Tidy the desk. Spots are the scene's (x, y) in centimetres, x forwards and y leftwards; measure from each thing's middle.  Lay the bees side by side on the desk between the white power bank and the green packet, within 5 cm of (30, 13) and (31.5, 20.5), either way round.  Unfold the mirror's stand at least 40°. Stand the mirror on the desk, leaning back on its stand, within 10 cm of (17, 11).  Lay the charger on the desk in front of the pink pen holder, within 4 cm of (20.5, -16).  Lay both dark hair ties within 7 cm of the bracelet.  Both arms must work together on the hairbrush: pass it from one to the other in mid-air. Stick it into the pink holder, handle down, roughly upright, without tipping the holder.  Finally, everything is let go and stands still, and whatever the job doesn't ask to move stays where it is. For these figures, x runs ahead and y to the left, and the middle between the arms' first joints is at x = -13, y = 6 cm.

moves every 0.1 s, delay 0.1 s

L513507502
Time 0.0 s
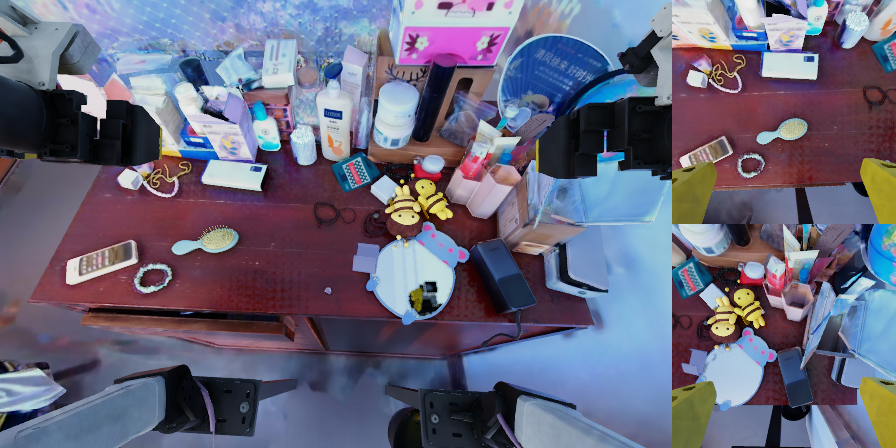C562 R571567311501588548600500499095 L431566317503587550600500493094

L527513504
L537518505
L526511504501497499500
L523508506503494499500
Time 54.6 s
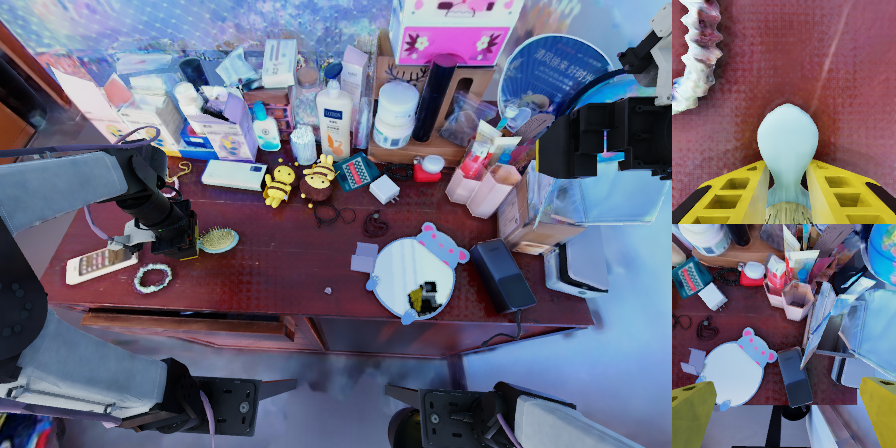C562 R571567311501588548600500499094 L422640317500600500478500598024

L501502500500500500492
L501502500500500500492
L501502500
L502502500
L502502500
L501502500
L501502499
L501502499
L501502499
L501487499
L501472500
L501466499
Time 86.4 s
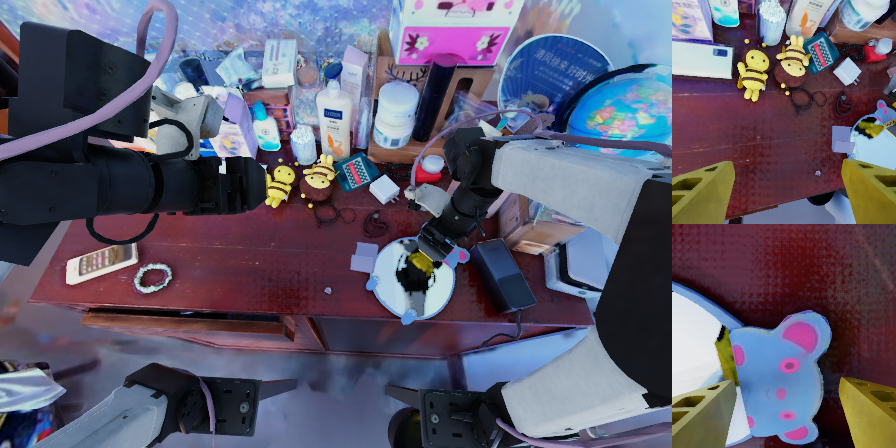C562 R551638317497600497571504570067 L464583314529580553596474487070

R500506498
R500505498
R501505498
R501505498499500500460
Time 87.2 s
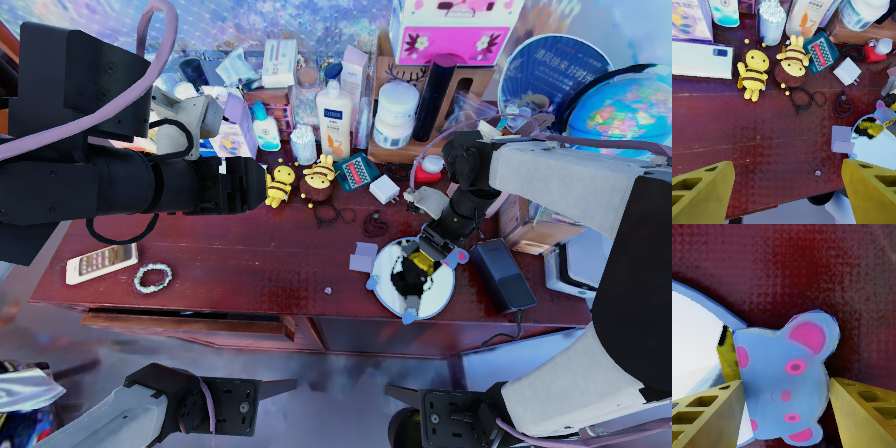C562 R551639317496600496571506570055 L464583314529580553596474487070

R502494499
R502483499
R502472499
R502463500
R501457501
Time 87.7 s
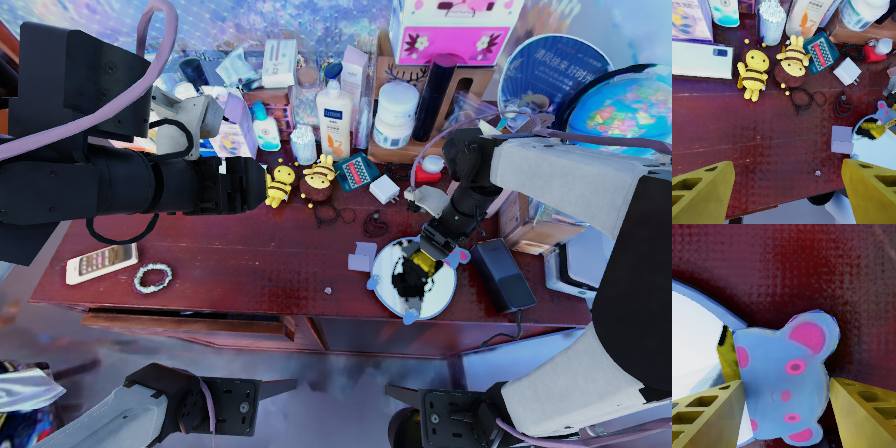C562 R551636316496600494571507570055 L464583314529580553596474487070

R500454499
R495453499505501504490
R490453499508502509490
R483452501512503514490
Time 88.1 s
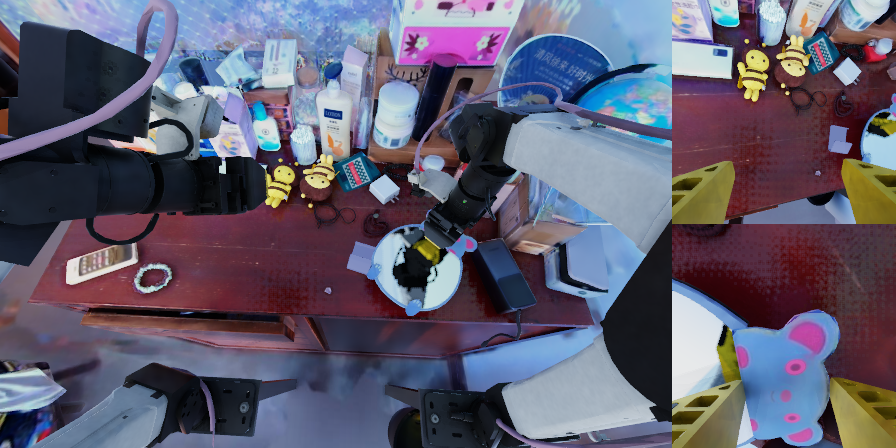C562 R550626318495600497571506570055 L464583314529580553596474487070

R477451506515503519490
R473451510518504521490 L504499498506504497500
R471451513519504523490 L507499496511509494500
R469452516520504524490 L511497495516514492500
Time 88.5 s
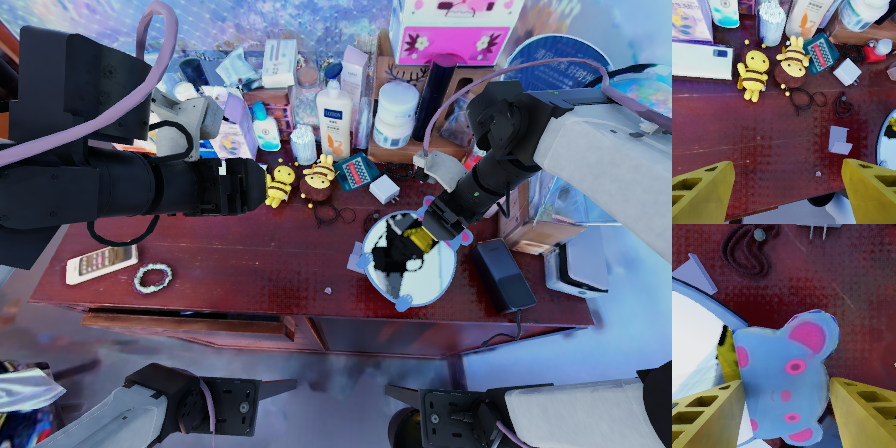C562 R544614318480598509572508569055 L464583313530579554595474486070

R468455519520504525490 L515492497520517490500
R468460522520504525490 L519489499522519489500
R468462525520504525490 L520488499522520489500
R467464531522504525490 L521487499523521489500
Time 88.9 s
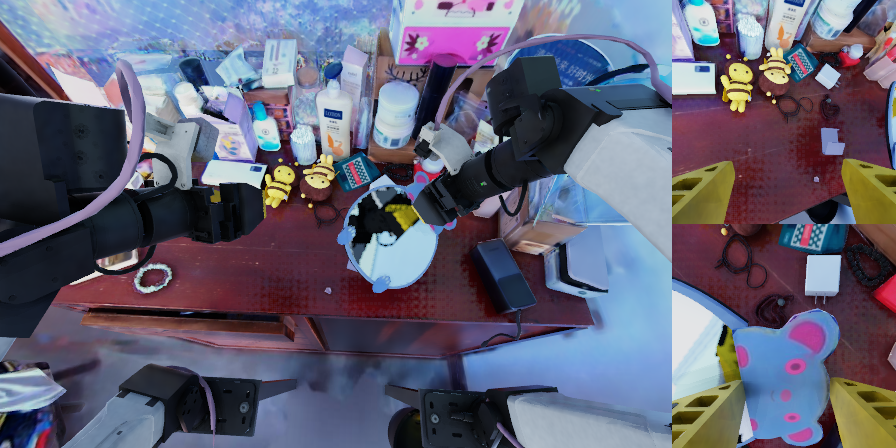C562 R536604322462589526573511567055 L465585310543566561590469471070

R466463536523504525490 L522486499524521489500
R465463540525503526490 L522485497524521489500
R465462544526503526490 L522483496524522489500
R466460545527503526490 L521482496525522489500
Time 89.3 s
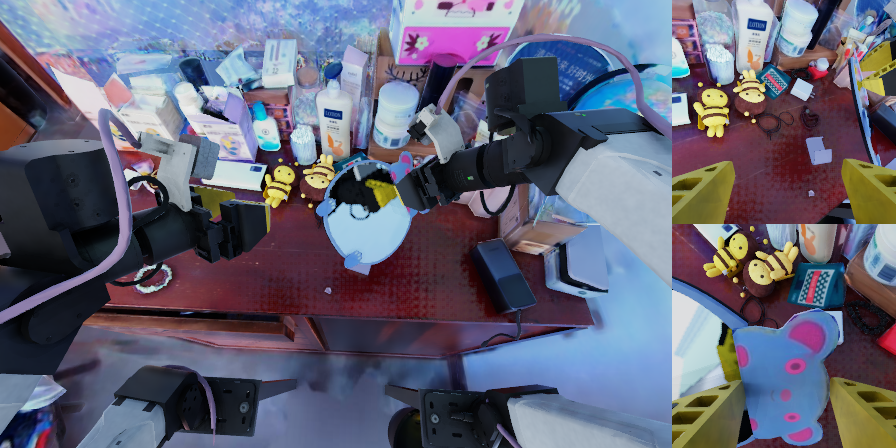C562 R528600330447575541574516565055 L469585309558550564581468451070

R467458546528503526490 L521482495525522489500
R473463539528503527490 L521482493525522489500
R481471532528504527490 L520480491526522489500
R487478525528504526490 L519483497521517492500
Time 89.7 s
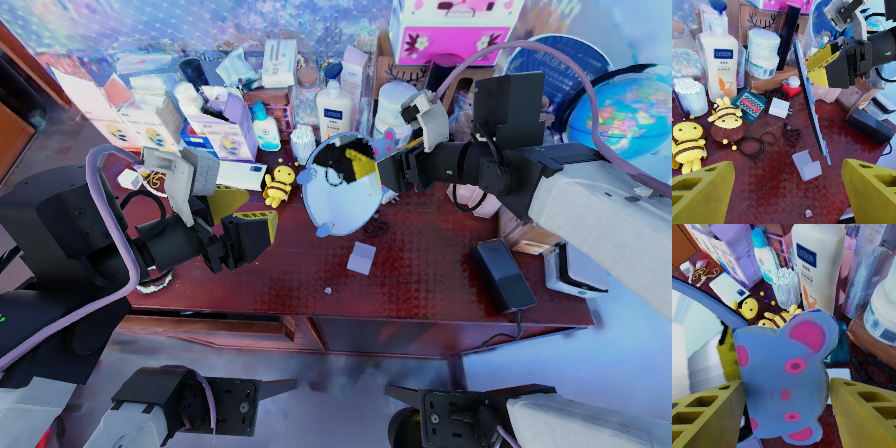C562 R519598339436554555573520565055 L473585308573531561568470433070

R489475523530503526490 L519486502516512495500
R492466521527502520490 L519488506511508497500
R494458517523501514490 L518494508507506498500
R495454513520500509490 L516500511503503498500
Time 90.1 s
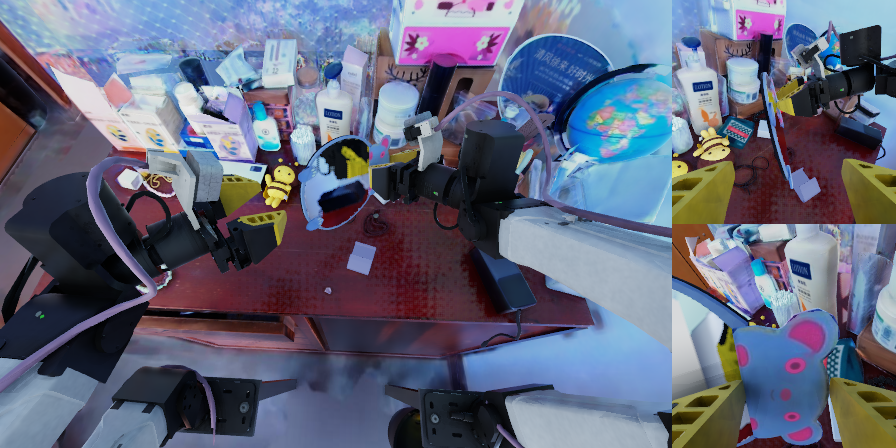C562 R517603342431535564572526564055 L477582309580519557560478423070

R496460509517499506490 L513502513
R497469506513499504490 L512502512
R498473505511499504490 L510501511
R499476505510500503490 L509501510
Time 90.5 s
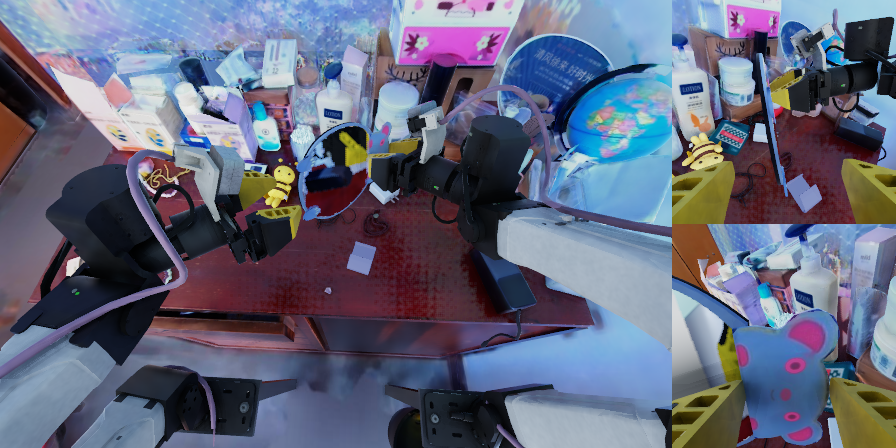C562 R516598344430527566571524566055 L482584312582519555558478422070

R499476504509500503490 L506498507
R499478504509500503490 L506499506
R499478504509500502490 L507500506
R499478504509500502490 L508502506
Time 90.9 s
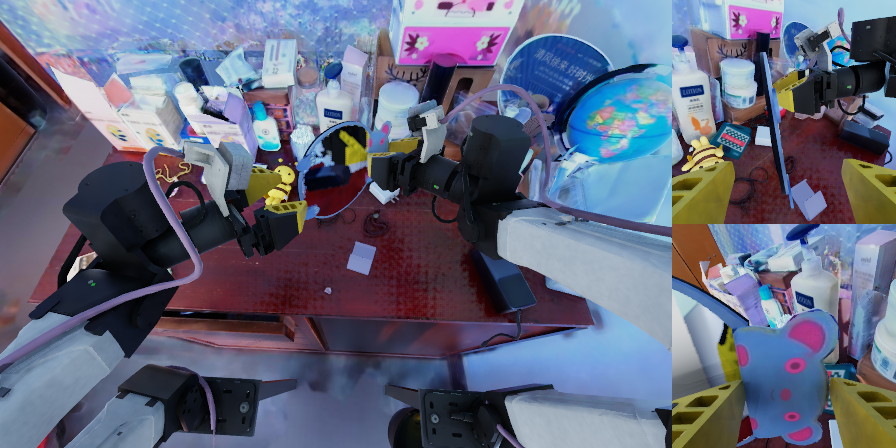C562 R516598344430526566571524566055 L483585314581518556558479422070

R499478504509500502490 L508502506
R500478504509500502490 L506501504
R500478504509500502490 L504499502
R500478504509500502490 L503499501
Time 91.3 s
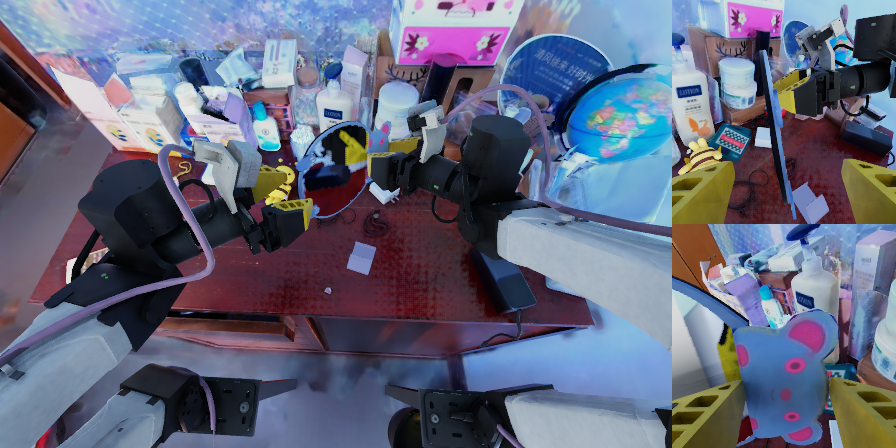C562 R516598344430526566571524566055 L485586316581518556559479422070

R500478504509500502490 L503499501
R500478504509500502490 L503500500
R500479504509500502490 L503500500
R500481504508500502490 L503500500
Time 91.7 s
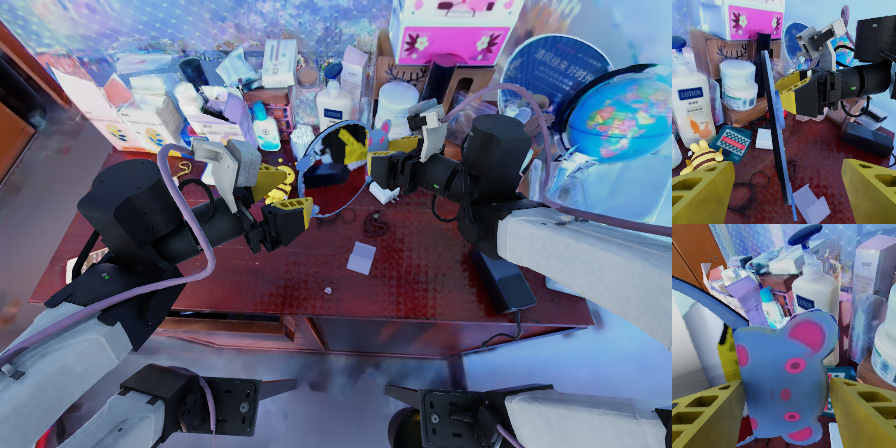C562 R516597344429524566571523567055 L485585316581517556559479422070

R500485503506500502490 L503500500
R500488502504500501490 L503500500
R501490502503501501490 L503500500
R501491502 L503500500
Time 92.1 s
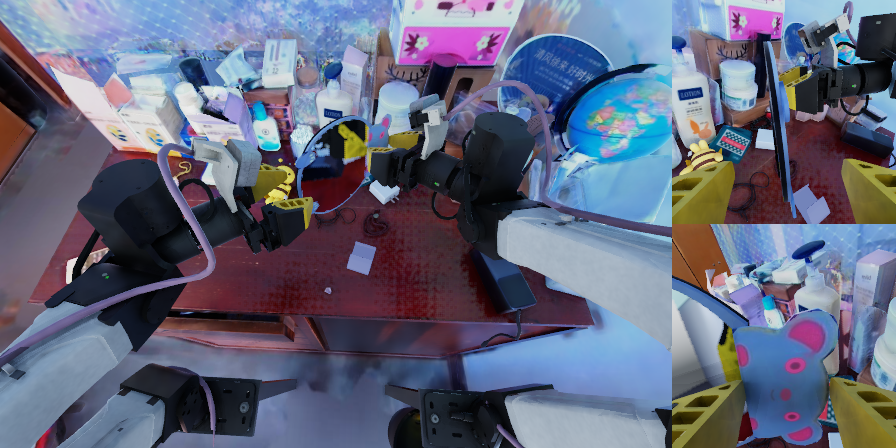C562 R516595345429521567570522568055 L485585316581517556559479422070

R501491502 L503500500
R501491502503501501490 L502501500
R501491502503501500490 L502501500
R501492502 L502501500
R501492502 L502501500
R501492502 L502501500
R501492502 L502501500
R501492502 L502501500
R501492502
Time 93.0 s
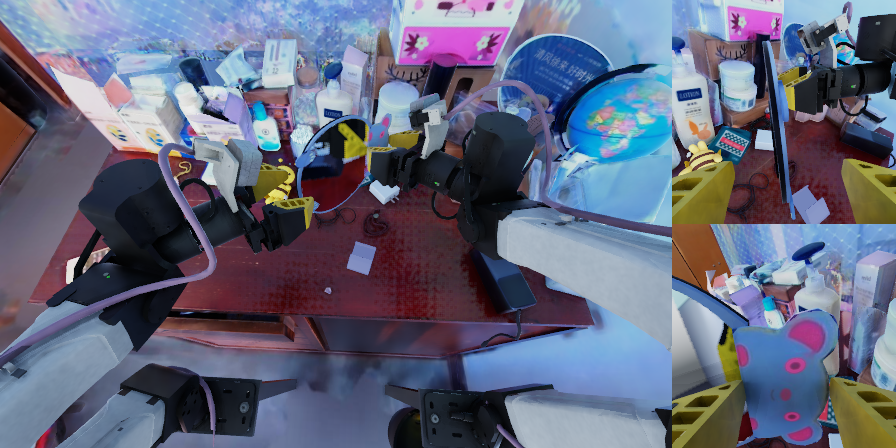C562 R516595345429521567570522568055 L485585316581517556558479422070

R501493502
R501494502
R501496502
R501496502
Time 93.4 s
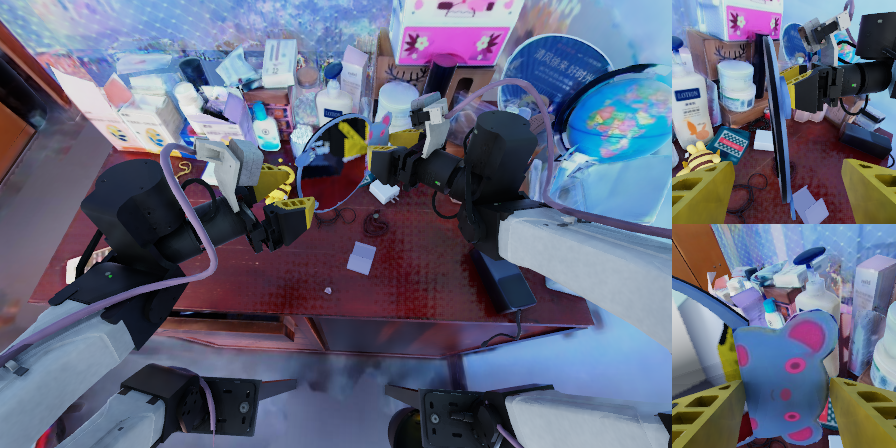C562 R516594345429520567570521568055 L485585316581517556558478421070

R501496502
R501497502 L503497500499496500484
R501497502 L506493501497492501484
R501497502 L505493501498492501477
R501497502 L499493503498493501486
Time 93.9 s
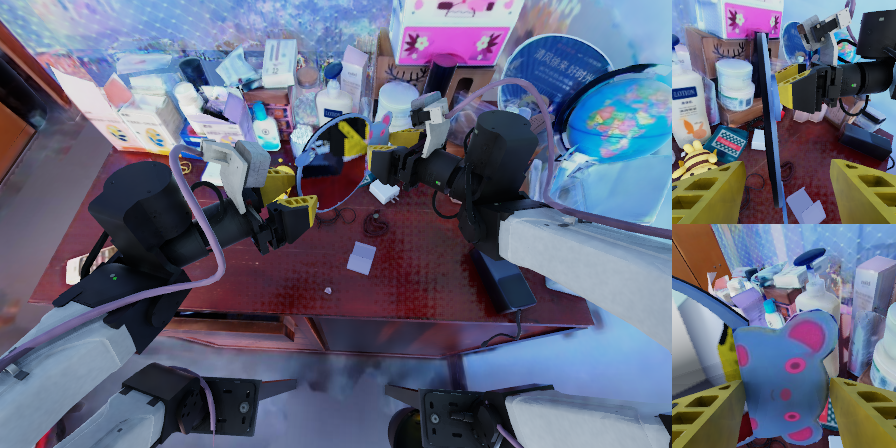C562 R516593345429520567570521568055 L488586315580518557559478423051

R501497502 L495492505500495500493
R501497502 L496492504500497500500
R501497502 L497490503
R500498502 L497490503
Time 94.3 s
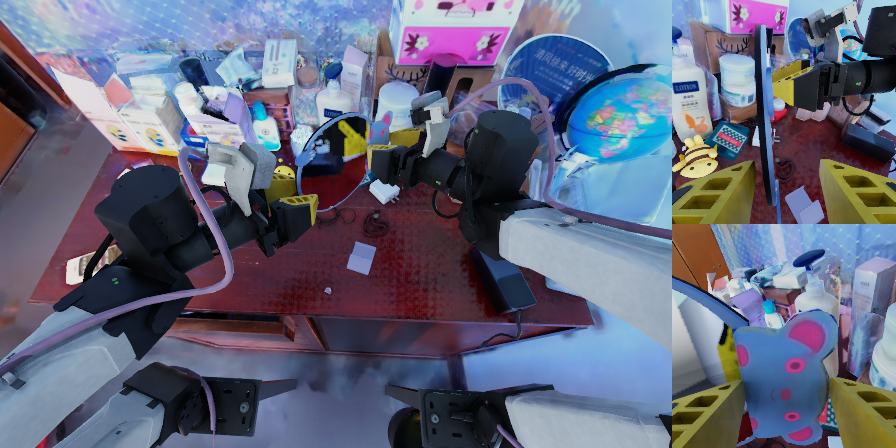C562 R516593345429520568570521568055 L488586315578520559562477425041

L499489502501498499489
L500489502502498499489
L501489501502499499488
L502488501502499500494
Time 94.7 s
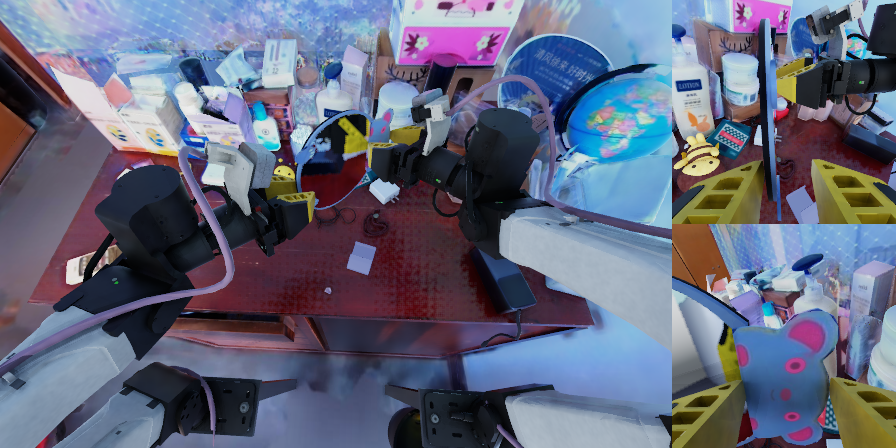C562 R516592345429520568571521568055 L488587315577520560563476426029

L504489503
L507489504
L510490507
L512489510503501499500
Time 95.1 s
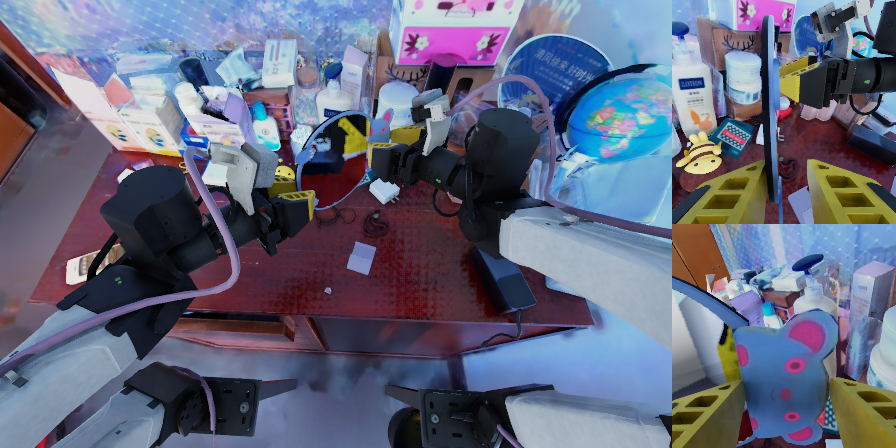C562 R516592345429520568571520568055 L488588316576522561565476428025

L514487511504501498500
R498501498 L515486512504502498500
R495501496499497502490 L515486509504503498500
R492500494499495502490 L514485506503504497500
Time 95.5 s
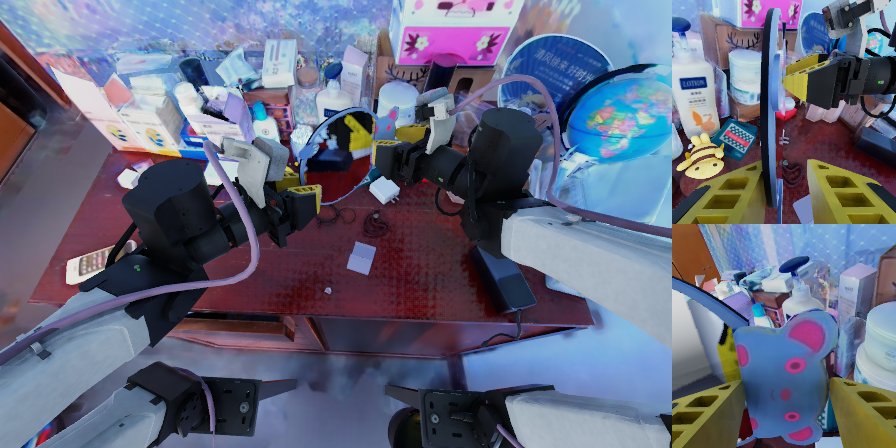C562 R519593347433520572575518564055 L490589320574523563567477429025

R488500492499493502490 L513485501503504497507
R487500491499492502490 L512484498503505497507
R486500490499492502490 L510484498503504498513
R485500490499491503490 L508485499503504498509
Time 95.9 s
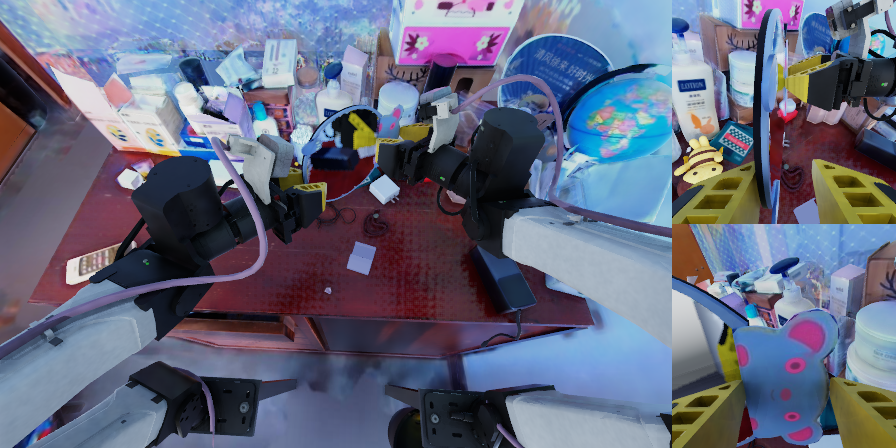C562 R520593348436520574576518562055 L492589321575522563567476429035

R485500490499491503490 L506485500503504498513
R485500490499491503490 L504486502503503498508
R485500490499491503490 L503486503503503498510
R485500489499491503490 L501487504503503498506
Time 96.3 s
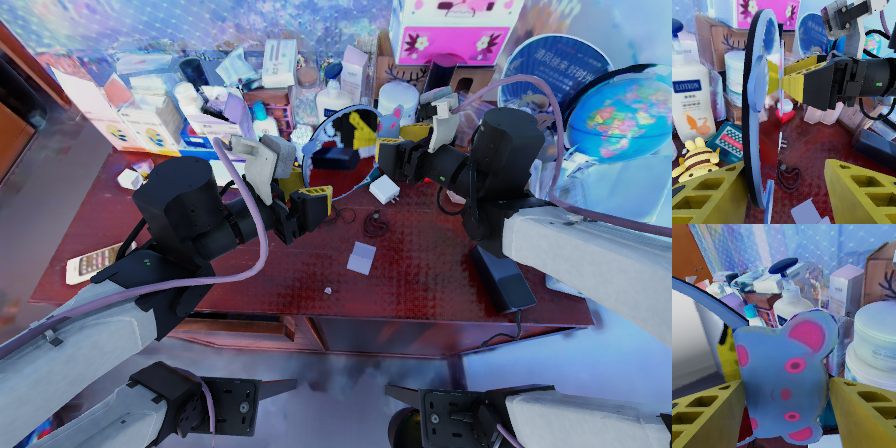C562 R520593348436520574577518562055 L492589321575522562566476429049

R485500490499491503490 L497485500503503498506
R485500490499491503490 L494484495503503498500
R485500490499491503490 L491484491503503498500
R487500491499492502490 L490484489503503499500
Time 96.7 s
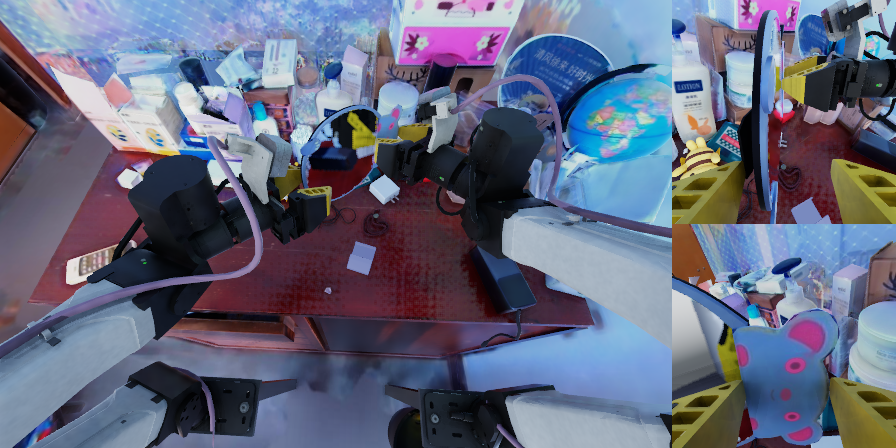C562 R518592347433520571574519564055 L491587320576521562565476428056

R492501494499494501490 L490489489502503499500
R498502498 L492496489
R500502499 L494501491499503501500
R501503500 L495502490499502502492
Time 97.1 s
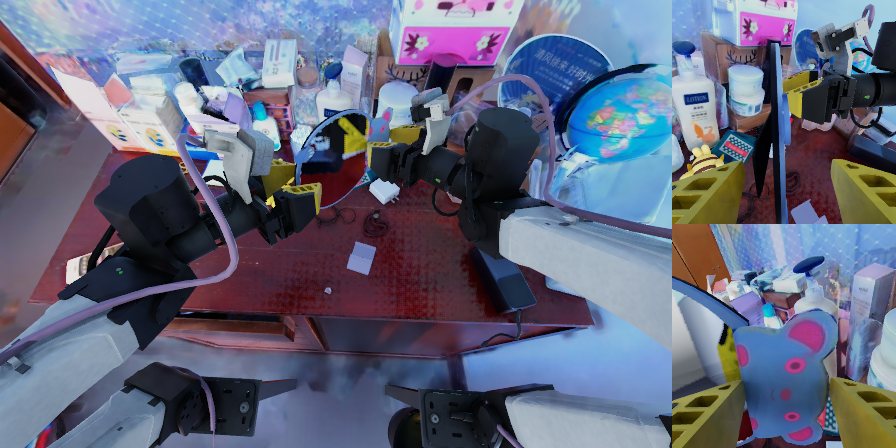C562 R516592345429519568571520568055 L488583318577517562564477427056

R501503500 L495501490499502502492
R502503500 L495500489
R502503500 L495500490
R502503500 L497502493
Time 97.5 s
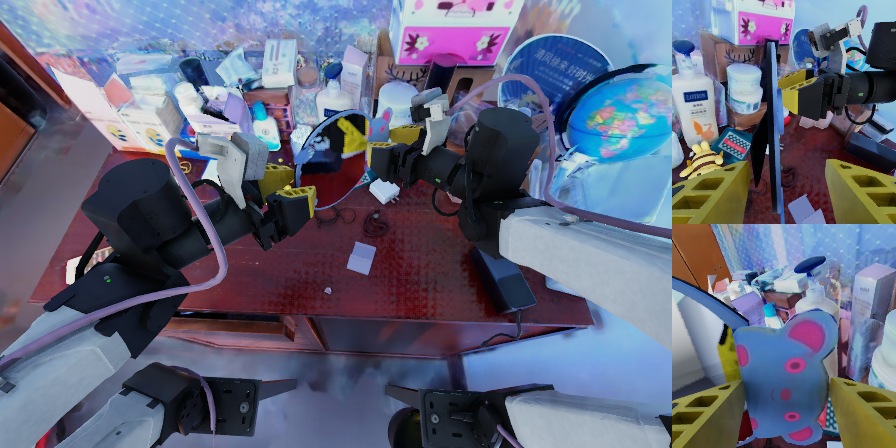C562 R516592345429519568570520568055 L487583316577517561564476427049

R502503500 L498503495
R502503500 L498503497
R502503501 L498503497
R502503501 L498502497
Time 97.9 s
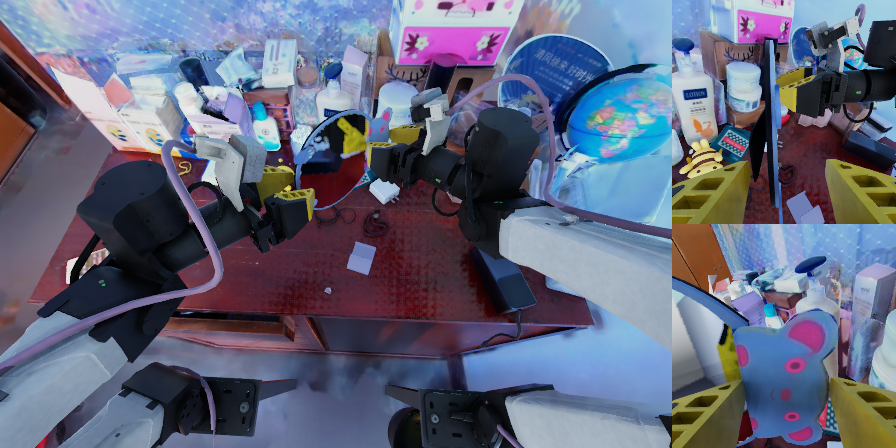C562 R516592345429519568570520568055 L487583315577518561564476427049

R501503500 L499502497
R501503500 L499501497
R501503500 L499501497
R502503501 L499501497
R502503501 L499501497
R501503500 L499501497
R501503500 L499501498
R501503500 L499500498
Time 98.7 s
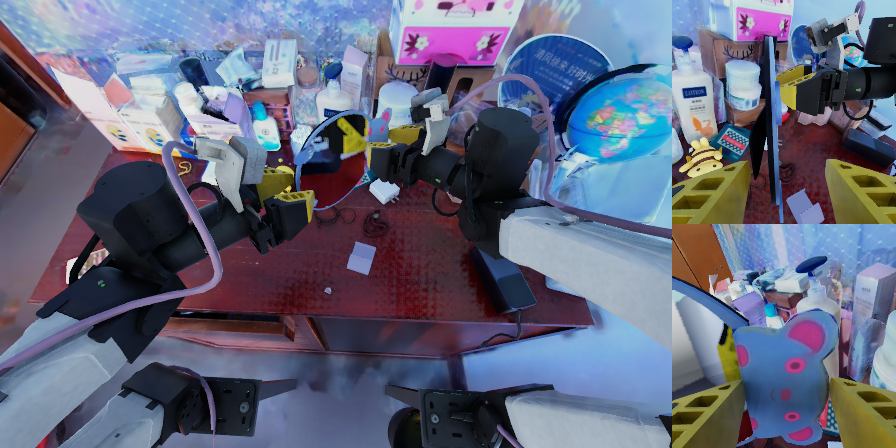C562 R516592345429519567570520569055 L486583315577519561563476426049

R501503500
R501503500
R501503500
R501503500
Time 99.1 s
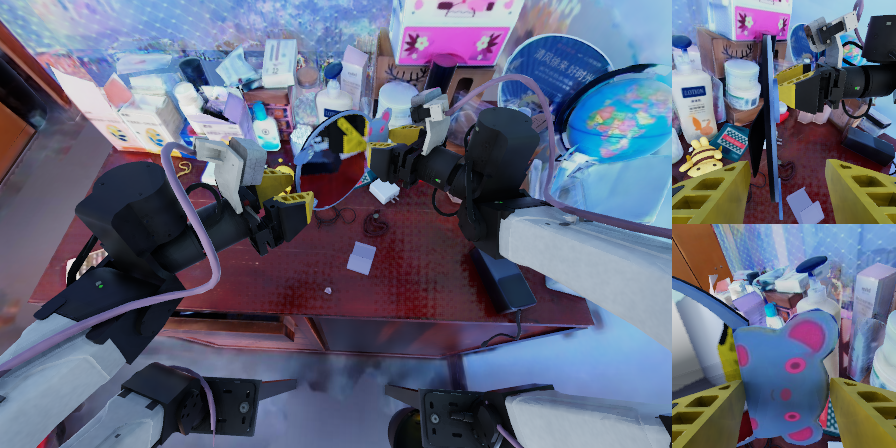C562 R516592345429519567570520569055 L486584315578519560563477426049

R500503500
R500503500
R500503500
R501503500
R501503500
R500503500
R500503500
R500503500
R501503500 L500500500501503499486
R500503500 L499501500503507498486
R500503500 L502501501503506498484
R500503500 L507501501502505499491
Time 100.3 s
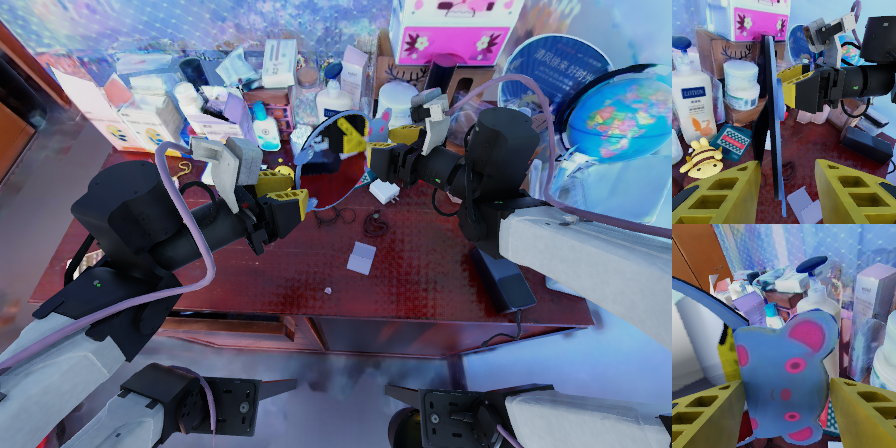C562 R516592345429519567570520569055 L485584315579518559562477425033

R501503500 L510498501502504499495
R501503500 L509497503503503499500
R500503500 L510497506503502499500
R500503500 L510496507503501499500
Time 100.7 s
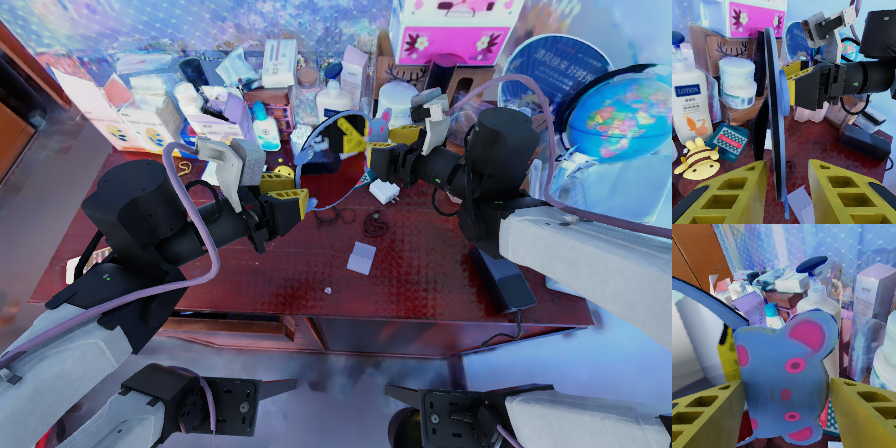C562 R516592345429519567570520569055 L486585316580518557560476423026

R500503500 L511496508
R501503500 L509495511503500499500
R500503500 L508494513503499499506
R500503500 L507492513503498499506
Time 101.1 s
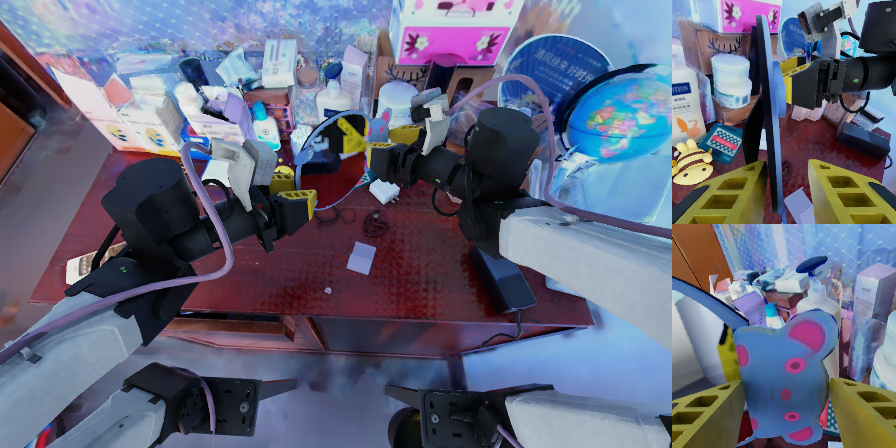C562 R516592345429519567570520569055 L489588317582519555558476422027

R500503500 L506488513504498498520
R500503500 L504487514505498498517
R500503500 L502487515504498498525
R500503500 L501488515504498498516
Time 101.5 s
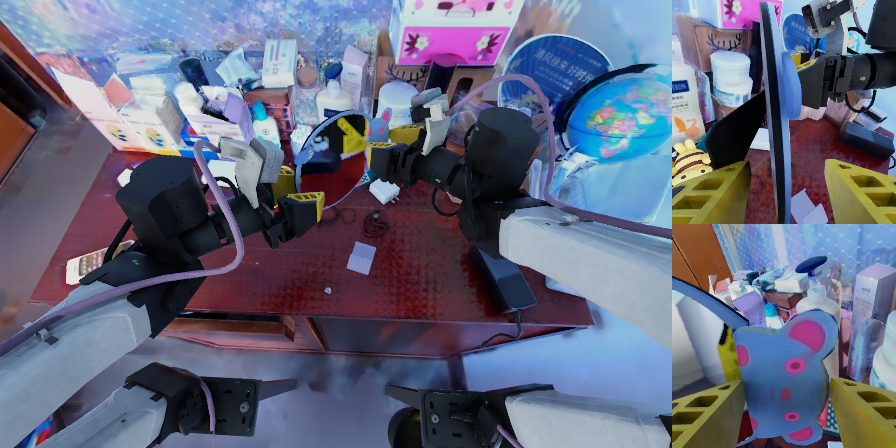C562 R516592345429519567570520569055 L490589319582520554558476422052

R500503500 L501487515504499498522
R500502500 L501488515504499498515
R500502500 L501489517504499498520
R500502500 L501489517504499498513
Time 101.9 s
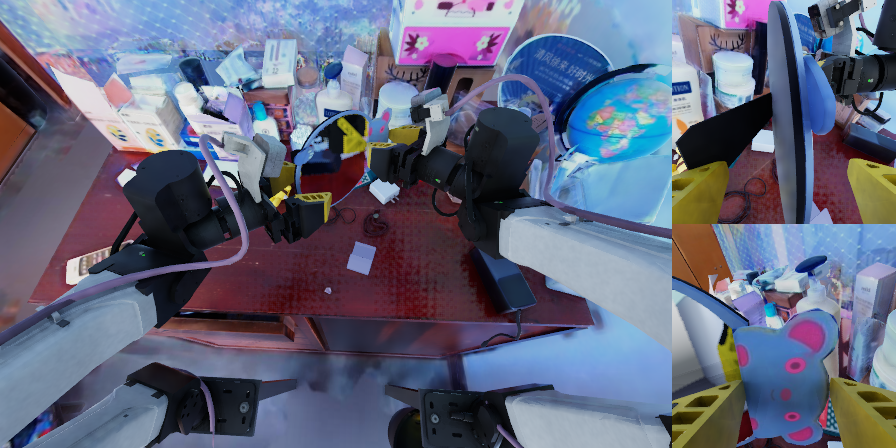C562 R516592345429519567570520569055 L490590321581520555558475422080

L501489518504500498509
L500489519504500498500
L499490520505500498500
L500490519505500499500
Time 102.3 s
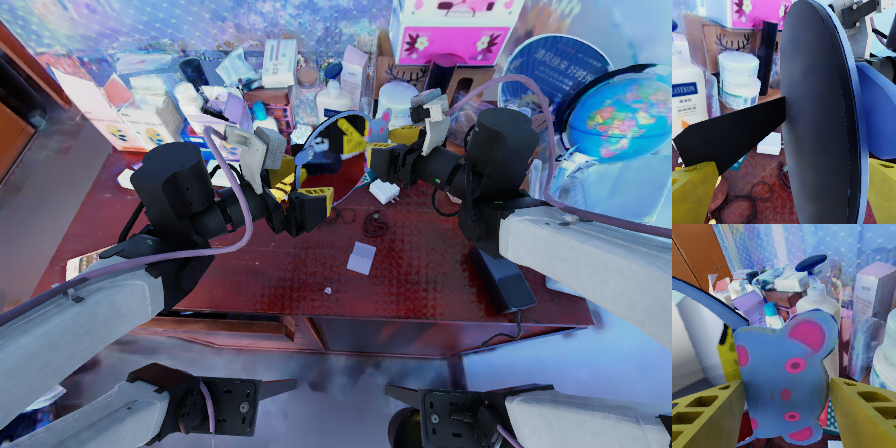C562 R516592345429519567570520568055 L490591325581520555558475423092

L500489515505500499500
L501487511505500499500
L498485501505500499500
L495484492504500499500
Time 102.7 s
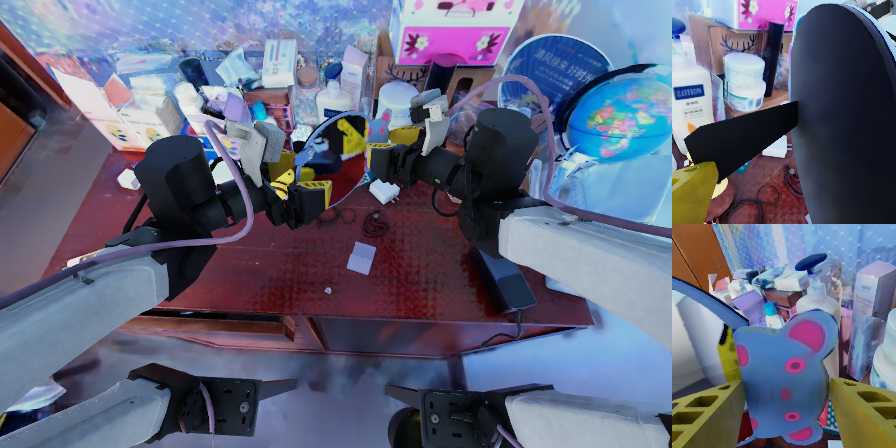C562 R516592345429519567570520568055 L489591328581520555559475423092

L490481479504500499500
L488483468503501499500
L488492465
L493501477497501500500
